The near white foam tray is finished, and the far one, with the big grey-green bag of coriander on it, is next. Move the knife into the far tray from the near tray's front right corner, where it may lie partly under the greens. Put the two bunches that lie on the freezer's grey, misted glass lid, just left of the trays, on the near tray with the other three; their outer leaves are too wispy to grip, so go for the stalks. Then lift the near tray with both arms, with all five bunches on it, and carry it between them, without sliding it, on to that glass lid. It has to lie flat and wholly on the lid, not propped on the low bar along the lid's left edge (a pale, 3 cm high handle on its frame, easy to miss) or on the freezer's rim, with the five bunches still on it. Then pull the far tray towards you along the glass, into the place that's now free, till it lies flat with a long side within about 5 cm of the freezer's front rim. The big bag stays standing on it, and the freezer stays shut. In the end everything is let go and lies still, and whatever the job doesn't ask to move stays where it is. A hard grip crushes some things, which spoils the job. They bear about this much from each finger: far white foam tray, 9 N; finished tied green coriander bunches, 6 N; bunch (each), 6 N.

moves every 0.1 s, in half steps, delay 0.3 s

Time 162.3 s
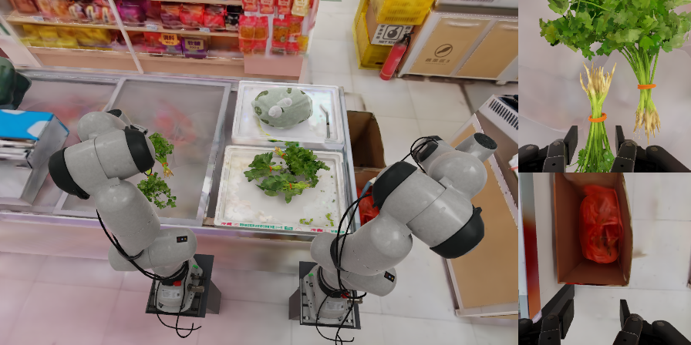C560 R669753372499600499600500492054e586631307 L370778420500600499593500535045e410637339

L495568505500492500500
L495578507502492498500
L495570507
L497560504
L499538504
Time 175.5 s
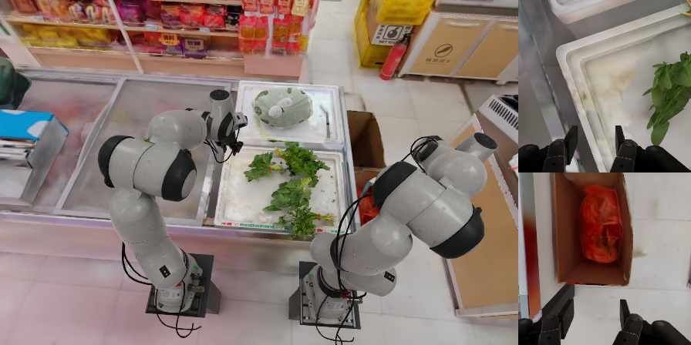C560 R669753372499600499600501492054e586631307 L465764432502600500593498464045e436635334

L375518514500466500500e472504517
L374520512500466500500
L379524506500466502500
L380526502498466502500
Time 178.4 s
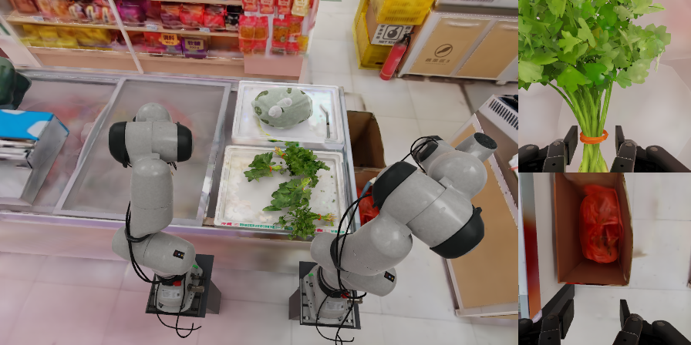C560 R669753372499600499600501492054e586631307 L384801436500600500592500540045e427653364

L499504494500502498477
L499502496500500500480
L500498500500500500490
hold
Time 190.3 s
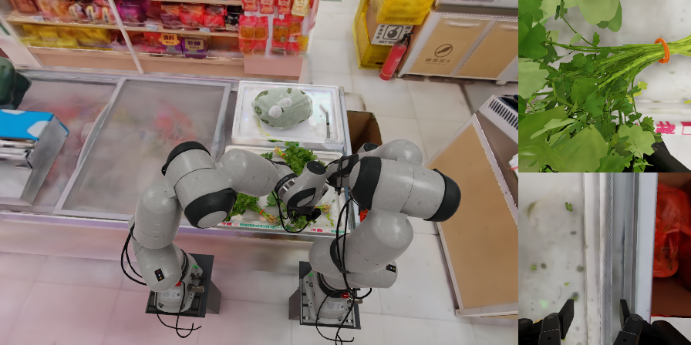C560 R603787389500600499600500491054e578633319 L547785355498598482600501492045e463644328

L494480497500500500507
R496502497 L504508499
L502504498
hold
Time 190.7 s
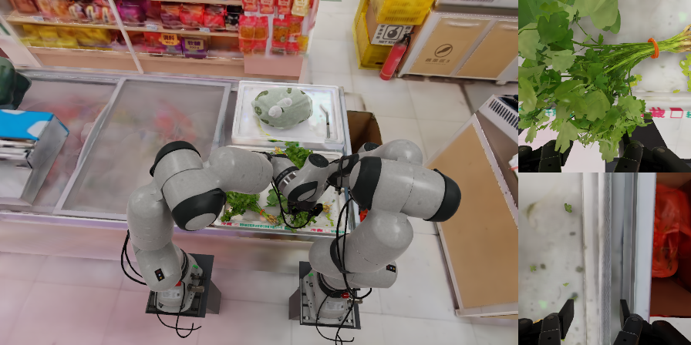C560 R603787389500600499600500491054e578633319 L546774355498598482600501492054e458641326

hold
hold
hold
hold
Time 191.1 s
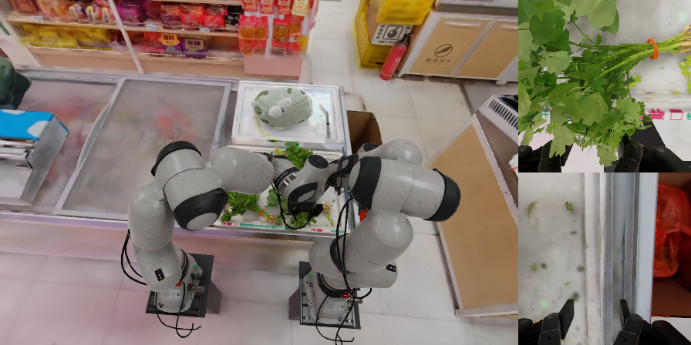C560 R603788389500600499600500491054e578633319 L547775355498598482600501492054e459641326

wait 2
L484496501
L467490502502500500500
L430480507506498499500
L406476511508500499500
L385472530508500499500
L384472546508500499500
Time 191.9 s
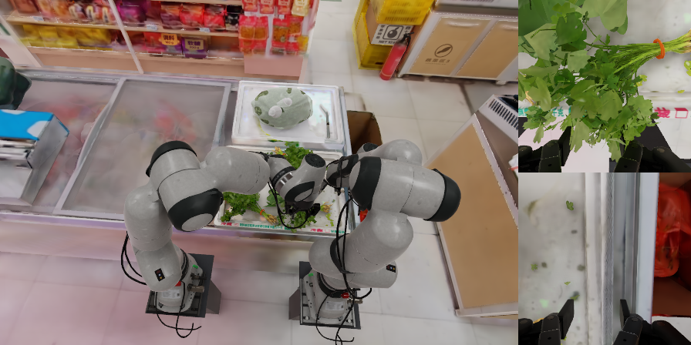C560 R602788389500600499600500491054e578633319 L542773355498599483600501493054e454639324

L390476567508500499500
L397478575506500499500
L402482582506500499500
L400484581506502501500
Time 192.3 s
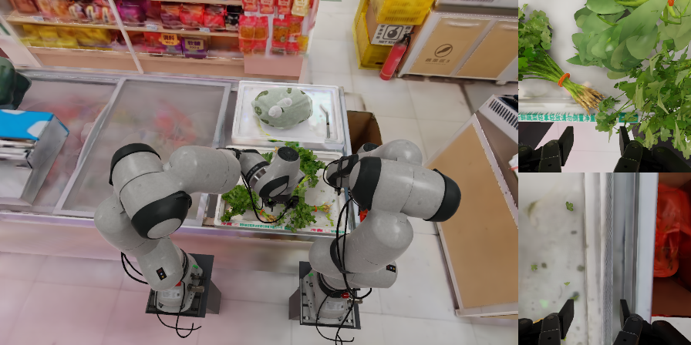C560 R603787389500600499600500491054e578633318 L519767363499599489600500493054e438632318

L400492579506502501500
L402498582506500501500
L403508586
L405514588504502501500
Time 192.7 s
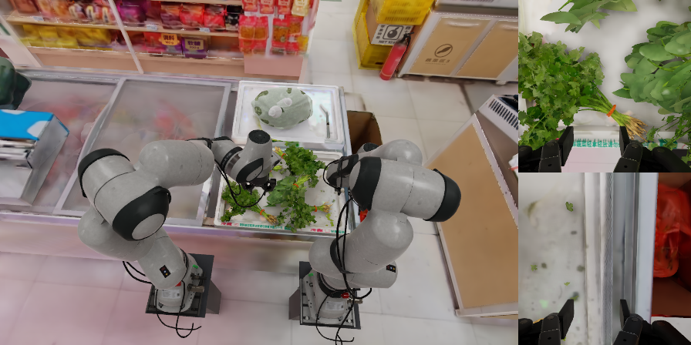C560 R603787389500600499600500491054e578633318 L498762380500600493600499493054e428630315

L409520589504502501500
L410526591506502501500
L419546585
L426564580504500501500
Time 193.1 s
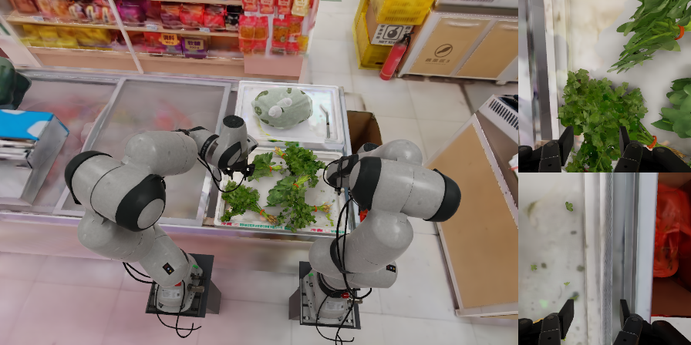C560 R603787389500600499600500491054e578633318 L477763399500600496600499493054e425630318

L464586550
L496596524
L513574504
L507548507
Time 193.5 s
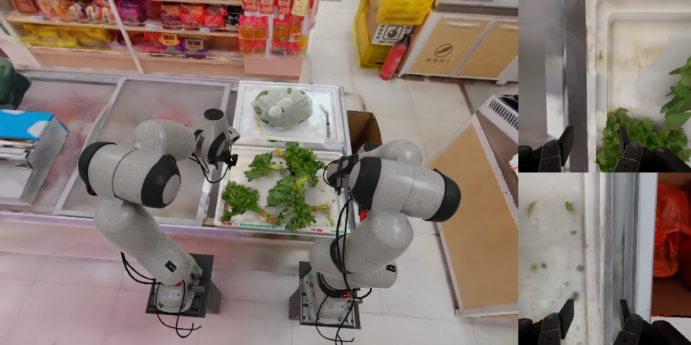C560 R603787389500600499600500491054e578633318 L461774416500600500600500493054e430633329

L501514504
hold
hold
hold
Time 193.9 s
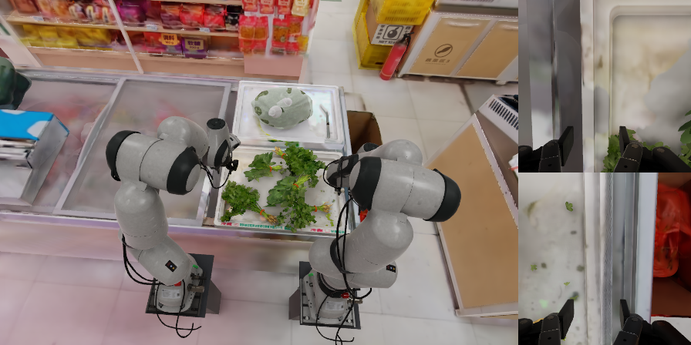C560 R603787389500600499600500491054e578633318 L461787418500600500600500492054e438637338

hold
hold
hold
hold
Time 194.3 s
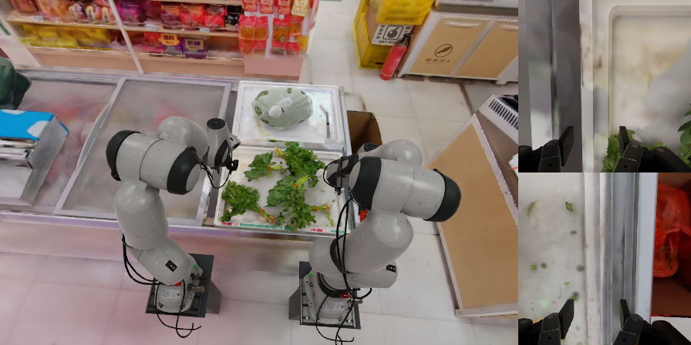C560 R603787389500600499600500491054e578633319 L462787418500600500600500492054e438638339

hold
R498516500 L500516502
R496530499 L498532502500502502500
R498544502 L498546502
R497544504 L501546504
R499536504 L502536502
R497530504 L502532502
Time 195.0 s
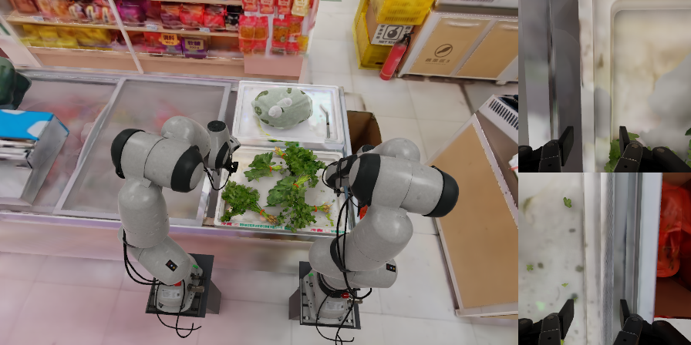C560 R602792388500600499600500492054e579634322 L461792418499600499600501492054e440639342

R497514504502500502460 L502516502500500498460
R498504502502500502460 L502504502500500498460
R500498502502500500460 L500496502500500500460
R500498500502500500460 L502496500500500500460
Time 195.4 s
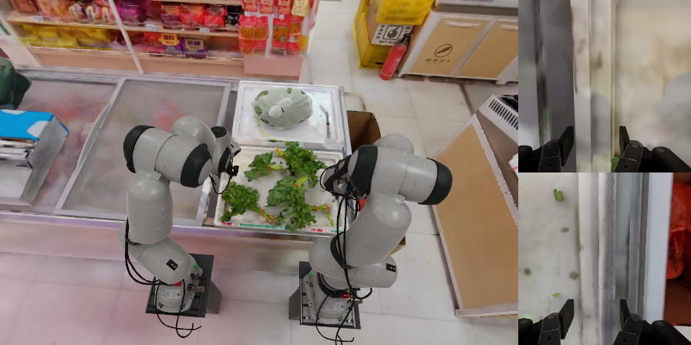C560 R602799389500600499600500492053e581637330 L461799418499600500600501492052e444643347

R490496500502500500464 L504498499500500500463
R490496500502500500464 L504498499500500500463
R490496500500500500464 L504498499500500500463
R491496502 L504498499
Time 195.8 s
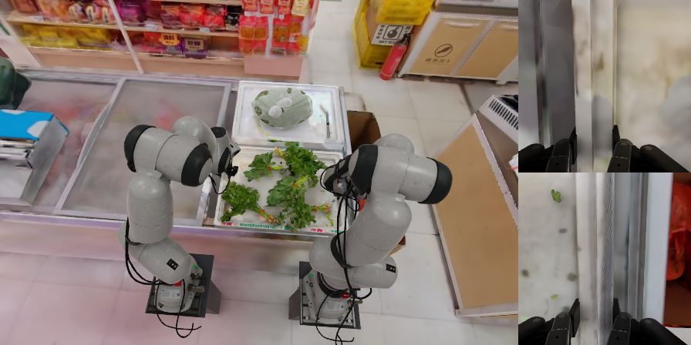C560 R603799389500600499600500491037e581638331 L461800418500600500600500492037e444644347

R491496502 L506498499
R491496502 L506498499
R491496502 L506498499
R491496502 L506498499
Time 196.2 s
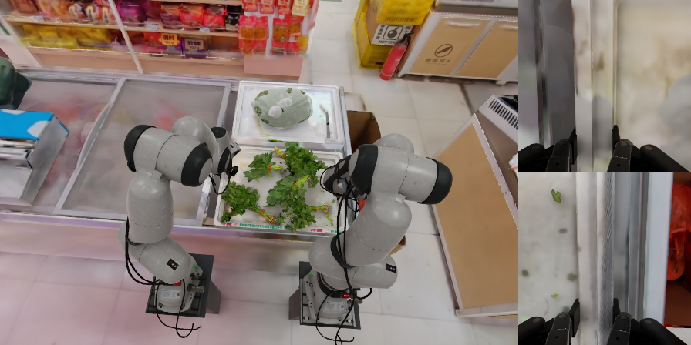C560 R603799389500600500600500491037e581637330 L461800418500600500600500492037e444643347

R491496502 L506498499
R491496502 L506498499
R491484502 L506484499
R491472502 L506472499
R487448502 L502448500
R484436499 L498436500
R465432502 L479432502
R448436507 L463436503
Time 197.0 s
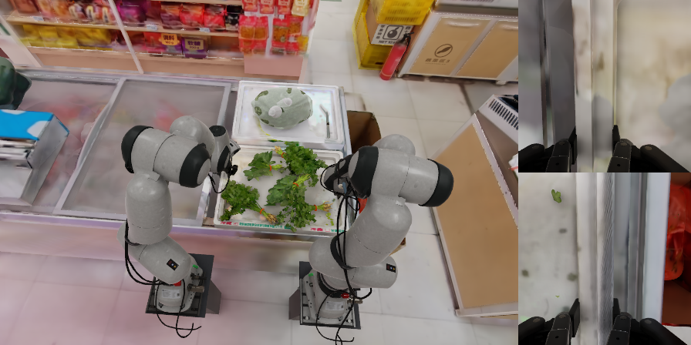C560 R602796389500600500600500492037e580636327 L460796419499600500600501492037e442642345

R410460512 L425460511
R385480516 L399480516
R369498519 L384498522
R374500522 L388498524
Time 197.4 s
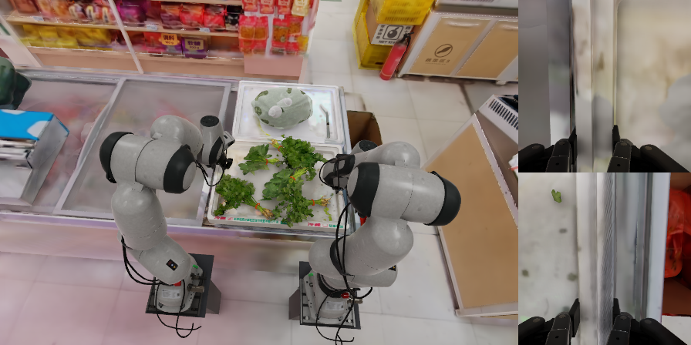C560 R595783390500600500600500491037e575631315 L453784420499600500600501492037e435637338

R378500522 L392498525
R374500522 L390498525
R374498522 L389496527
R374498524 L389496527500502498490
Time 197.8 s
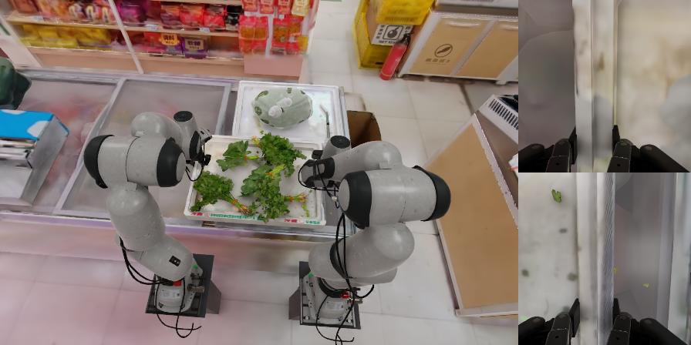C560 R570782394500600500600500491037e570631314 L427783424499600500600501492037e428636339

R376498524 L391498527
R374500522 L390500525
R376498522500502500490 L390498525
R376498524 L389496527
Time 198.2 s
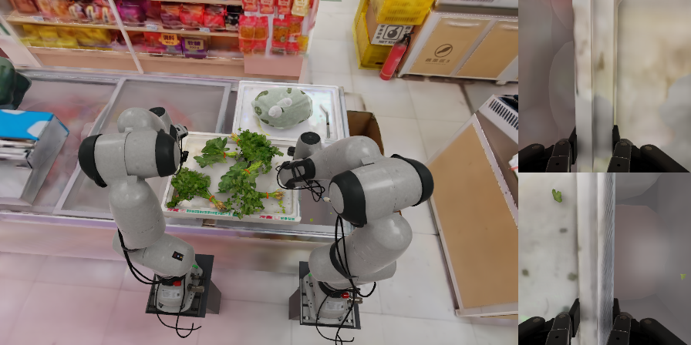C560 R543782398500600500600500491037e565633319 L401783428499600500600501491037e424638344

R376498524 L389496527
R375498526 L389498527
R376498524 L389498527
R376498524 L389498527
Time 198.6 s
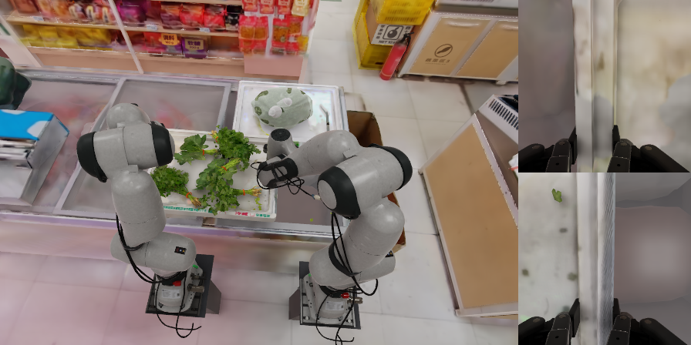C560 R517783402500600500600500491037e559636327 L376783433499600500600501491037e418642351

R376498524 L391498527
R374498524 L391498529
R374496524 L389496529498502498490
R374496524 L389496529
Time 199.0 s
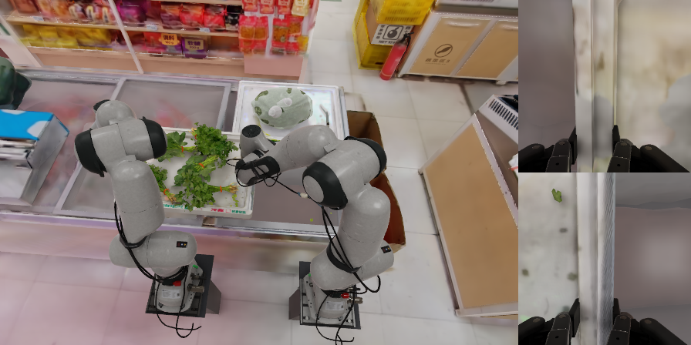C560 R492783406500600499600500490037e551643336 L350784438499600500600501491037e410650360

R373496526 L389496529
R373498528 L389498529
R375498526 L391498529
R378498524 L393498529
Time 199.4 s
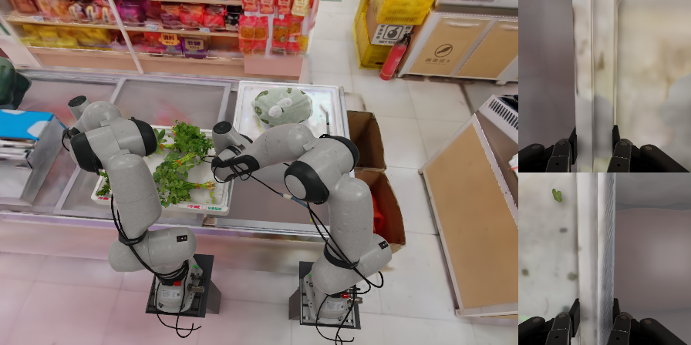C560 R466783410500600499600500490037e540652343 L324784442499600499600501490037e398660367

R398502522 L414500527
R418506517500502500490 L433504522
R443518514 L458516517
R453526512 L467524514
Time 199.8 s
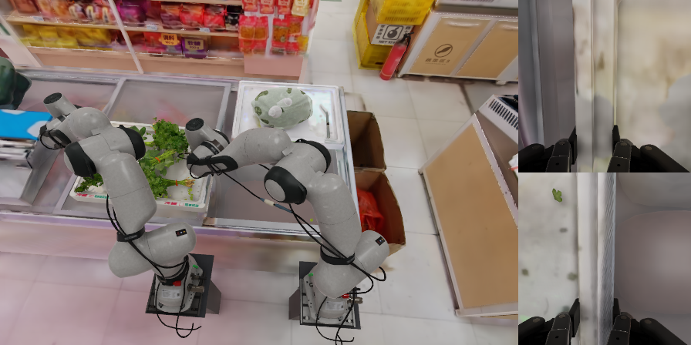C560 R441784415500600499600500490037e528666349 L300785447499600499599501490037e384676371

R466532508 L482532509
R476534508 L493532507
R489522506 L503520505
R493514505 L507510505
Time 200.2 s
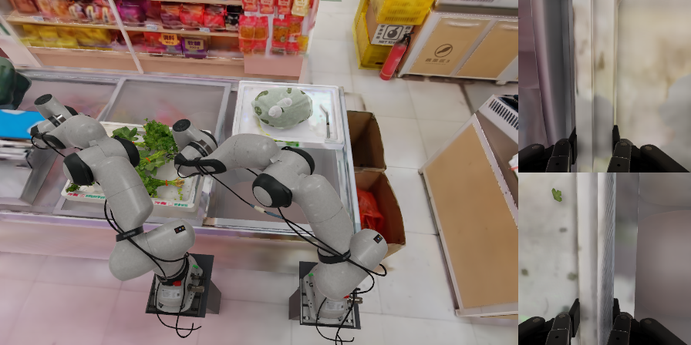C560 R430790416500600499599499489037e520678351 L289791449499600499599501490037e375690371

R493502503 L508500503
R493502503 L508498501
R493502503502500502514 L508498501500500498514
R493502503502500502513 L508498501500500498513
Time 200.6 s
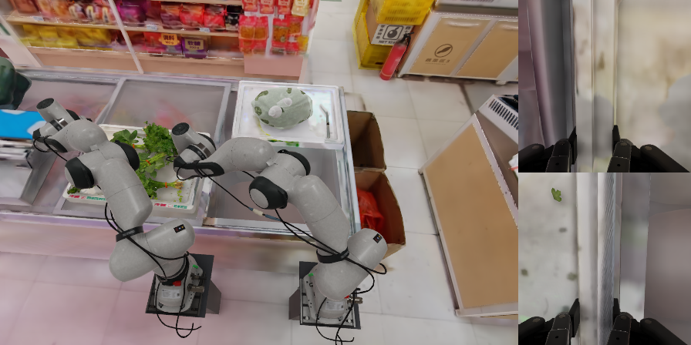C560 R429794417501600499599499489037e518682351 L287795449499600499599501490037e373695371

R493502503502500502513 L508498501500500498513
R498502502502500500508 L504498501500500500507
hold
hold
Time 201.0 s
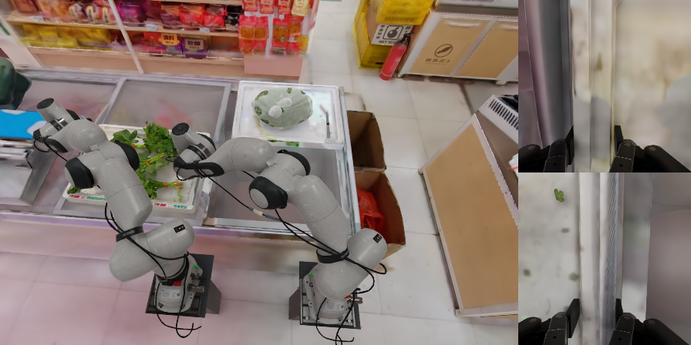C560 R428795417500600499599500489046e518683351 L288795450500600500599500490047e373695371

hold
hold
hold
hold
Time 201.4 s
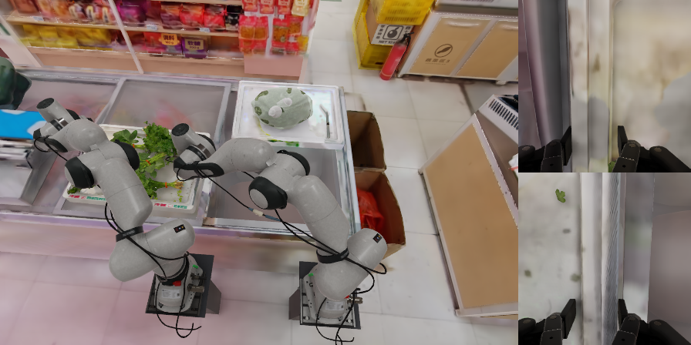C560 R428795417500600500599500489050e518682351 L289795450500600500599500490050e374694371

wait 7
R502480500 L498482500
R502462500 L496466501
R514430501 L494432499
R522416502 L492414499
R562424517498504502460 L498394498498498498460
R592444529495508503460 L505388497499496496460
R619466540497508506460 L546402504497492495460
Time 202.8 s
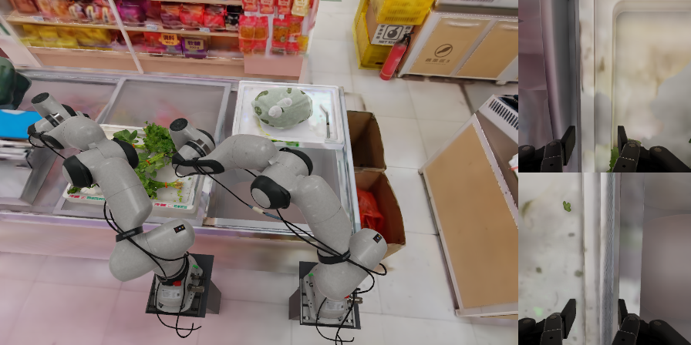C560 R429784418500600501599500489050e520676350 L287785450499600500599501490050e374690371

R616470542497508508468 L581420511497490495468
R616474535497508506477 L617456517497492495479
R617476538497508506487 L625478517497492495489
R619482538499508506500 L623492514498492498500
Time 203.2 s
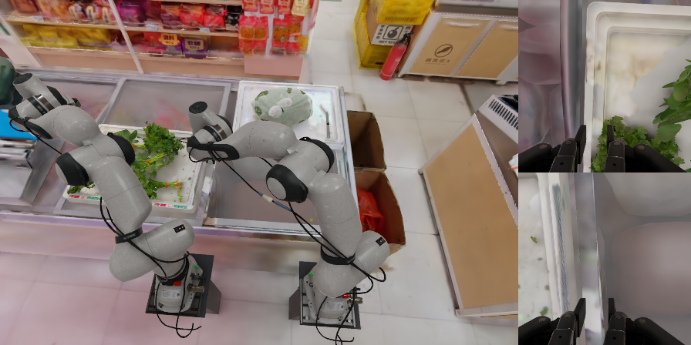C560 R450772426499600500599501483024e532662349 L293763451503600499600497495021e377680368

R619484538499508506500 L621488516498492498500
R617488540497508504500 L625482515498492498500
R616490542497508504500 L621482516498492498500
R618494542497508506494 L623484518498492498495
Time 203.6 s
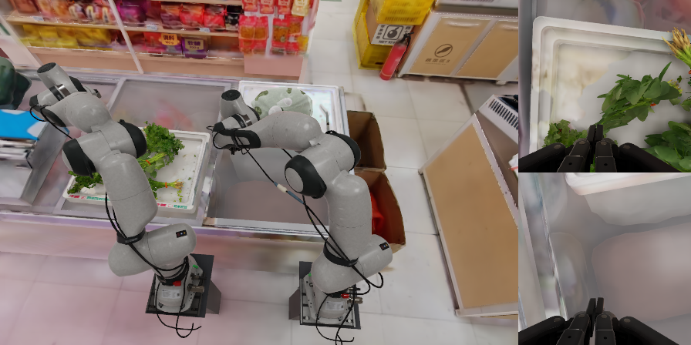C560 R476767435495600499597504476005e545653348 L320757456506600498600494501005e392664367

R619496540499508506514 L625484519497492495514
R618500542499508506500 L623486518497494495500
R614506541497508504500 L621488518498494498500
R616510542497508506493 L623494518498492498492
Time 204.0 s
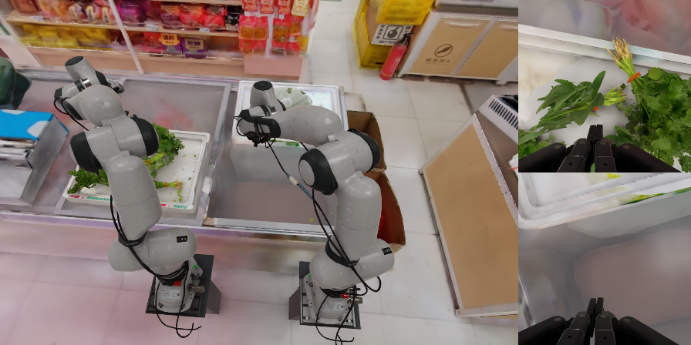C560 R503766444493600498595506469004e554650347 L347753460509600497599491507003e404655364

R616510546497508506485 L625498519498492498486
R618514546497508506487 L622508520497492495489
R614518545497508504500 L622516522499492496500
R613524547497508506500 L622526522499492496500
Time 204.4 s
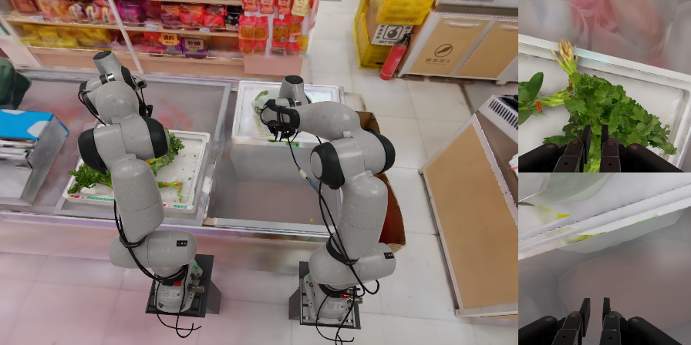C560 R530767453490600497592508462014e563650350 L375751464512599496599489513011e412650361

R613524547497506506500 L622532520498492498500
R615528548497506506500 L620534522498492498495
R613530547497508506495 L620534524499492496514
R598530542497508504514 L618534524497492495500
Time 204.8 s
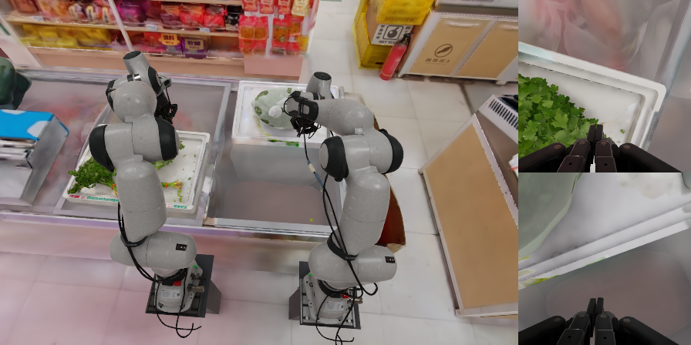C560 R556771463488599497589509456005e571655356 L402755468515599495597486519005e419650361

R588528541497506504500 L618534524497492495500
R556518528 L621534526499492496492
R535512521499502504493 L622534524499492496486
R511504508500502502486 L620534524496492497489
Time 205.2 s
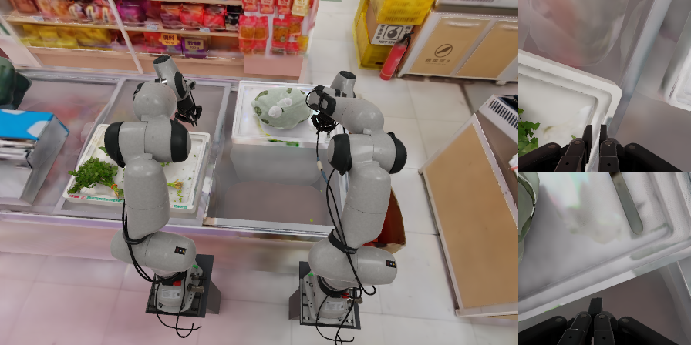C560 R581778471486599496586510450007e579665363 L428763472519598494595484525016e427653364

R499500504500500502488 L619534526496492497500
R496498501 L621534528497494495500e527548531
L621534526497492495500e527552531
L605530525499492496495
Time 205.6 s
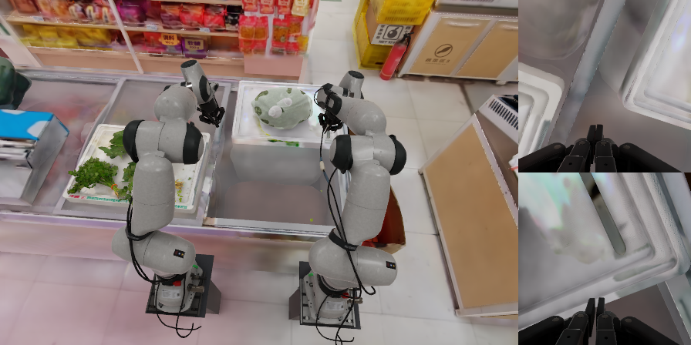C560 R588780474485599496585511448006e582671366 L454770476521597493593482531005e434660369

L594526521498494498514
L565516514
L541510511
L513502508498498498492
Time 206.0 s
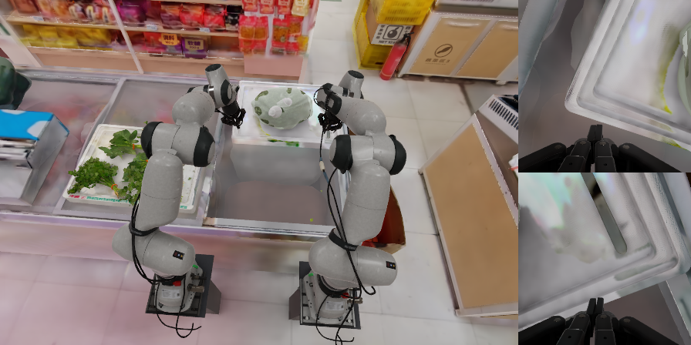C560 R588780474484599495585511448005e582671366 L479778480525597493591480537003e441669374

L503498505498500498486
L500498502500500498489
hold
hold
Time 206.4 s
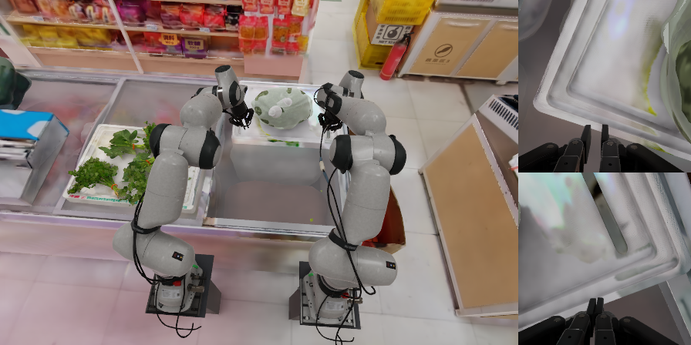C560 R588780474484599495585511448005e582671366 L486780482525596492590480538011e444674376

hold
hold
hold
hold
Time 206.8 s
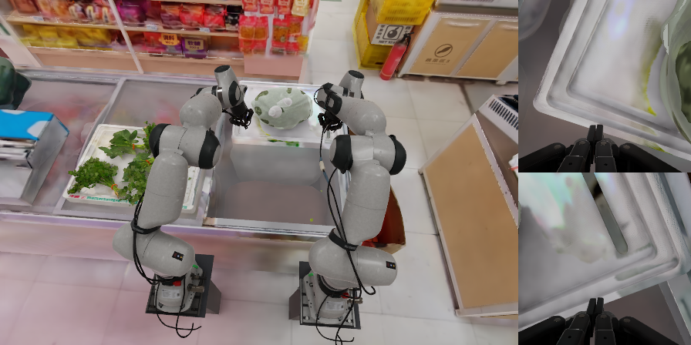C560 R587780474484599495585512448005e582672366 L486780482526596493590479538005e444675377

hold
R498514510 L500512510
R498526520 L499524518
R496544532 L498544532
R497550540 L499552540
R496548532 L500550535
R500546520 L500546522498500502495
R503540507 L501542506498500502514
